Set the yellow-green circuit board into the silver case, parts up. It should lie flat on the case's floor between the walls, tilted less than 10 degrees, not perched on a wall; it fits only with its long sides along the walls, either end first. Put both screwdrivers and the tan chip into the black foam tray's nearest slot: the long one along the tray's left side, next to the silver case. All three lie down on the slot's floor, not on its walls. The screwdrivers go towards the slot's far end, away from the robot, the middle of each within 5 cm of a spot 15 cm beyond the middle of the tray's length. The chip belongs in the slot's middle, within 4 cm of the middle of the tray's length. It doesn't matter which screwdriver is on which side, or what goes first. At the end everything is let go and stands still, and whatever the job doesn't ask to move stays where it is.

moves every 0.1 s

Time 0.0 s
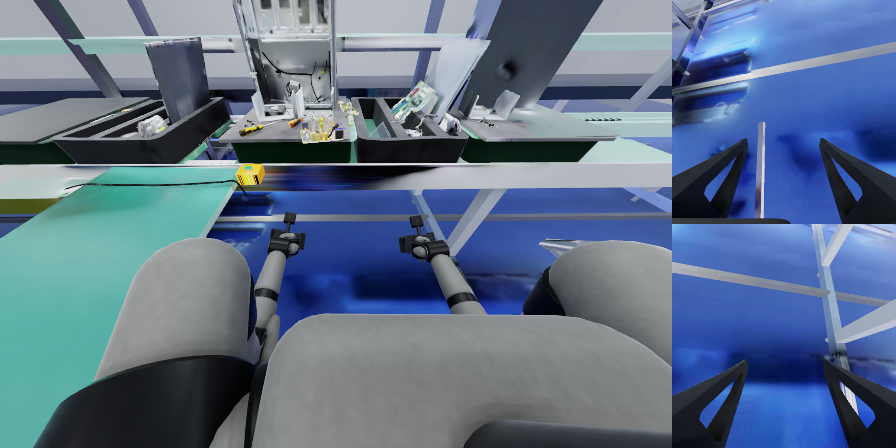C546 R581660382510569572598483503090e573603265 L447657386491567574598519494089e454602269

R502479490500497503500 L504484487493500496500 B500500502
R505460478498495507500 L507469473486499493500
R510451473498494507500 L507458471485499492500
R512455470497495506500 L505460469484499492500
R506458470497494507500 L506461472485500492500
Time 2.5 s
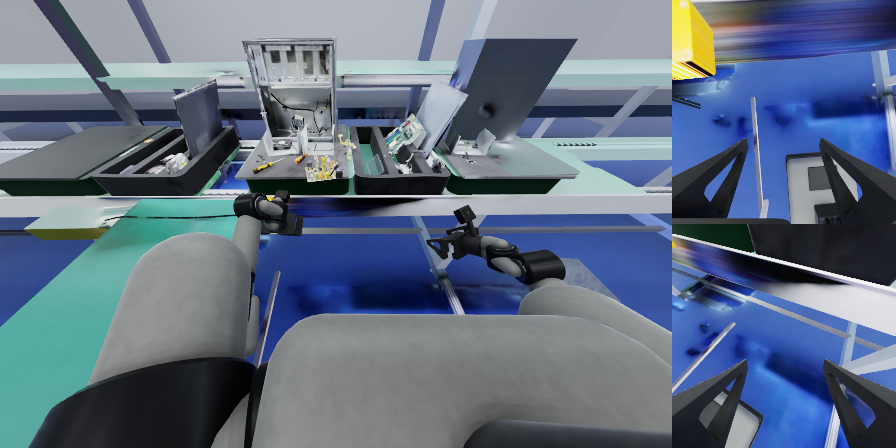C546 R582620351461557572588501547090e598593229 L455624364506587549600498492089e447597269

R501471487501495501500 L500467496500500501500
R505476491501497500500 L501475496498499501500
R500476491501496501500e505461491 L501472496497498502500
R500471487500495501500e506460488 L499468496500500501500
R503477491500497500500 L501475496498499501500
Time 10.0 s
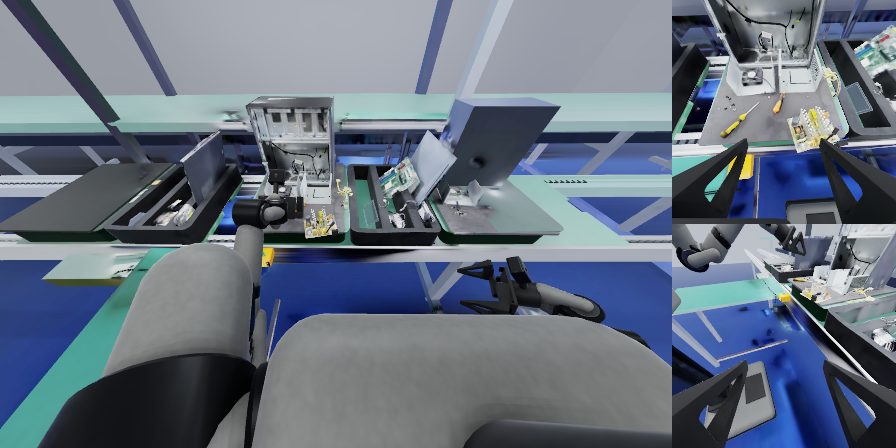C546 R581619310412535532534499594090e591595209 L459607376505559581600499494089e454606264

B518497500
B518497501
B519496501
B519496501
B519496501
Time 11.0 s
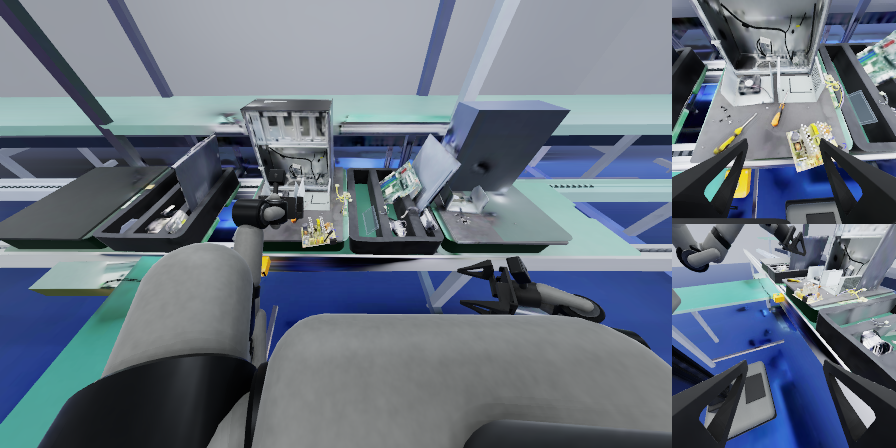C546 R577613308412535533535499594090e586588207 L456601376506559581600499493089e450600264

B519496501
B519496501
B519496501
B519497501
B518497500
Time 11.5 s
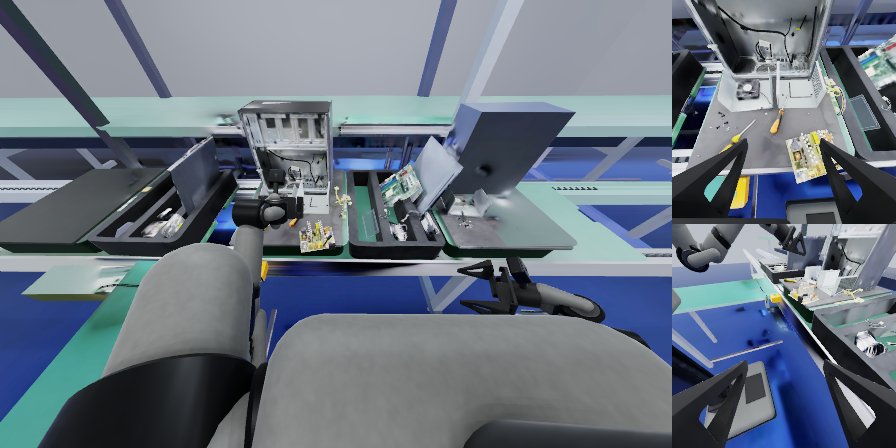C546 R581616310412535533535499594090e590592209 L459604377505559581600499494089e453603265

B518497500
B518496501
B519496501
B519496501
B519496501
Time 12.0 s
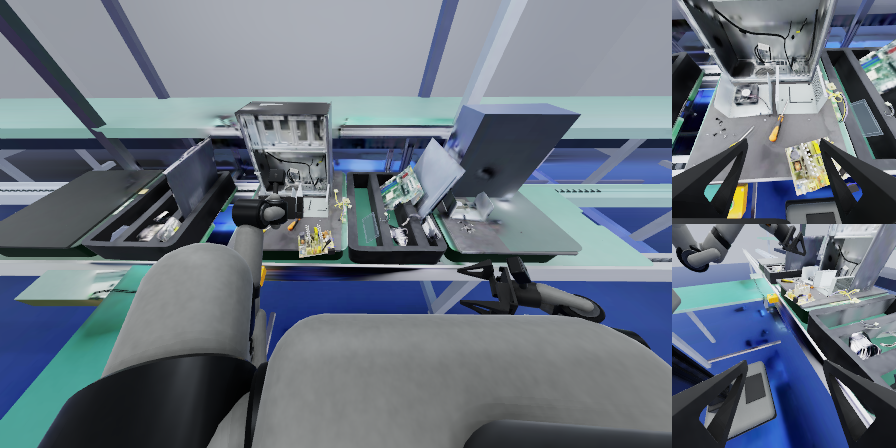C546 R580618305412535533534499594090e589594204 L458606372505559581600499494089e453605261

B519496501
B518496500
B518496500
B518496501
B519496501
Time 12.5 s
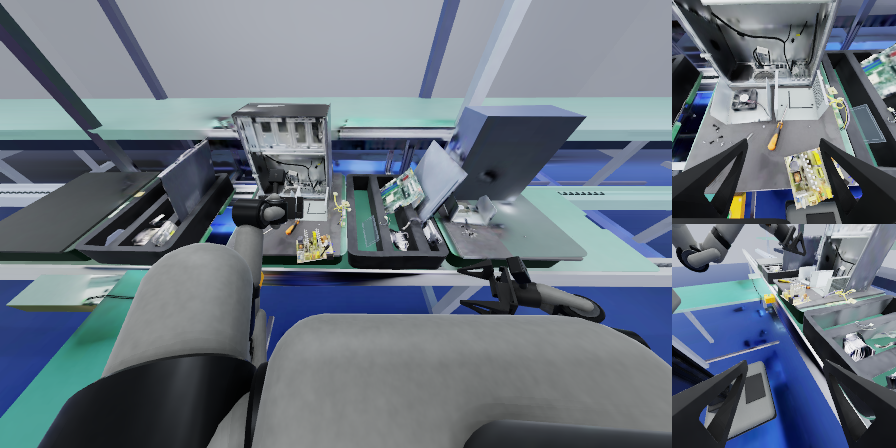C546 R581617307412535532534499594090e591593207 L459605374505559581600499494089e454604262

B519496501
B519497501
B519497501
B518497501
B513497500
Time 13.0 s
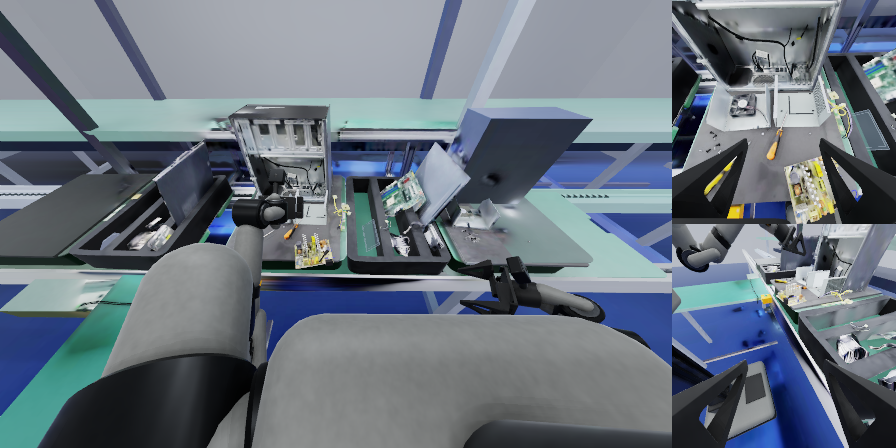C546 R581616307412535533535499594090e589592206 L459604375506559581600499493089e453603263

B508498500
hold
hold
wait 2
L488507495496505502494
L477514491492510503494
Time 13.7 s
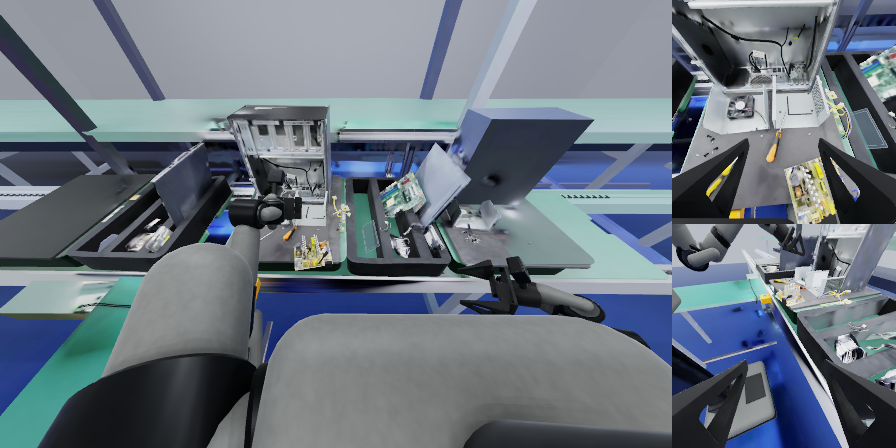C546 R581616306412535533535499594090e589592206 L457605373510561579599499489085e450602262

L473516489492509505500
L475517489491510504493
L474518489491512504493
L471515491492509505500
L474514490492510504493
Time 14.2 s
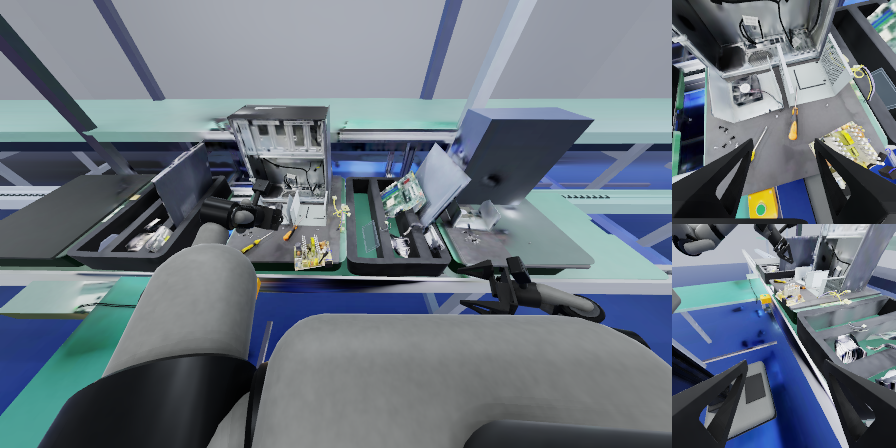C546 R581616306412535533535499594090e589592206 L444614368518573566596503471074e431591257

L473516489492511503493e463464492
L472514490493509504500e468466493
L473516489491509505493
L471517489491511505493
L471515489492510505500
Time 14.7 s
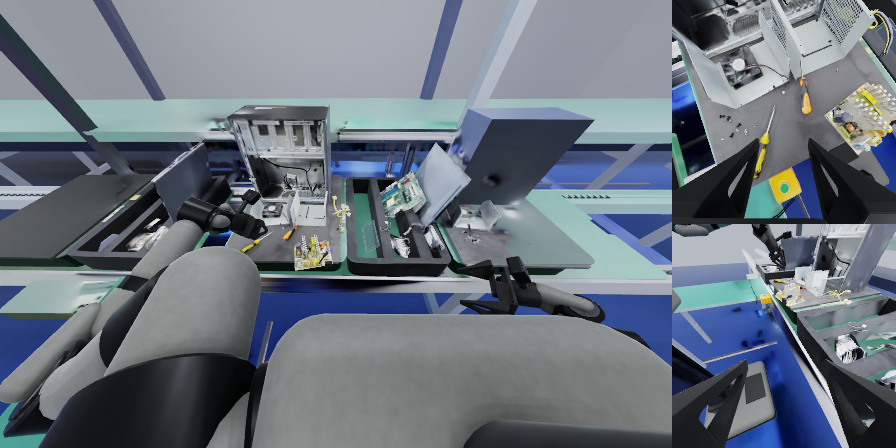C546 R581616306412535533535499594090e589592206 L431622363524582552589503454061e418576255

L472513490492510505493
L474515489492510504493
L473513490493508504500
L484505496496505503500
L488504497497505502493
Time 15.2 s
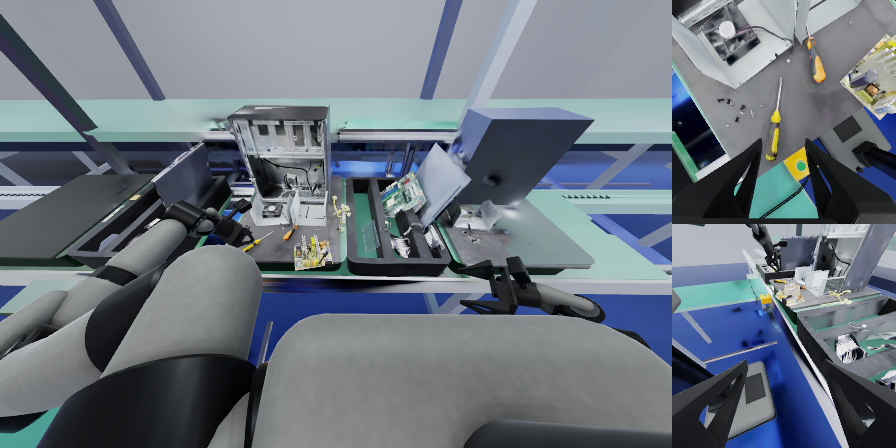C546 R581616306412535533535499594090e589592206 L421629359526588539582501442052e413566256

L488504497497505502493
L484505495496504502500
L489503497497504502500
L490501498498504502500
L492501498499503501500
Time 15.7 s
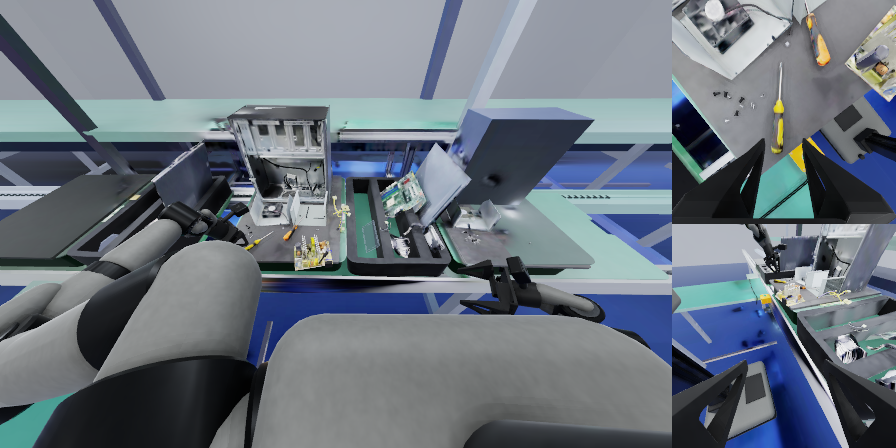C546 R581616306412535533535499594090e589592206 L416632357526591532577500437046e412563258

L491502498498502501500
L492503497498503501500
L493501499498503501500
L495500499
L497498500
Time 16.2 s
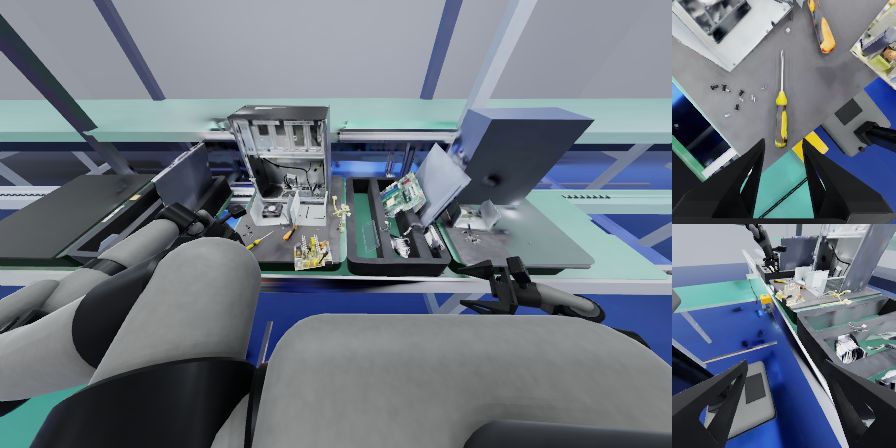C546 R581616306412535533535499594090e589592206 L413634356526592529575499434046e412562259

L499498501
hold
L499498500
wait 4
L497510499500501500500
L494518499500502500500
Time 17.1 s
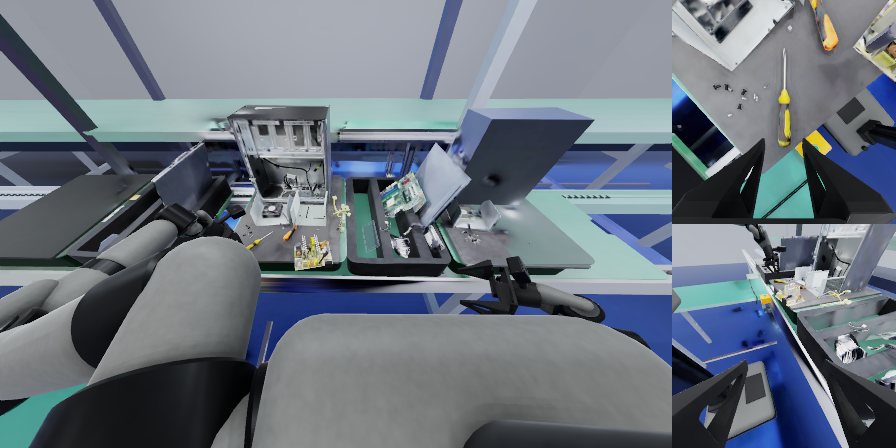C546 R581616306412535533535499594090e589592206 L411635356526592529574500433046e412562259

L497516498
L502512501
L502512502501501500500
L501512502
L502508502
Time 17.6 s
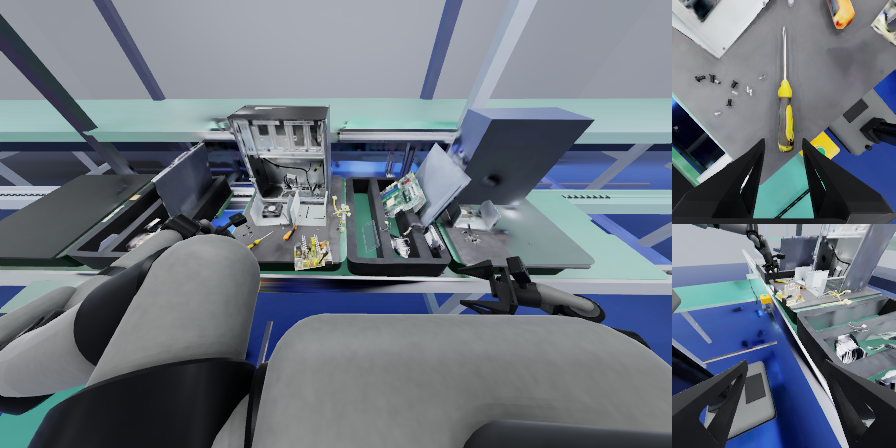C546 R581616306412535533535499594090e589592206 L410642356526592528573500432046e414565260

L502505502
L503505503
L503507503
L504507503
L504506504
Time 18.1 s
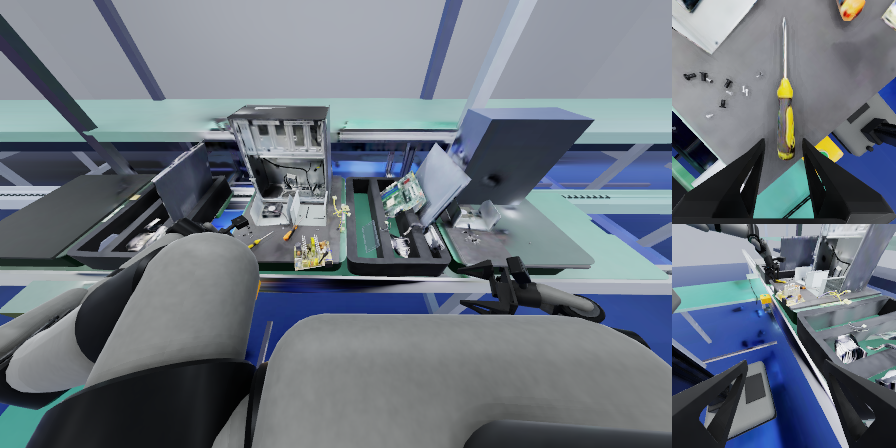C546 R581616306412535533535499594090e589592206 L411646356526592528573500432046e415568261

L503503504
L502500502
L502499502
L502499502500501500462
L501499502500501500462
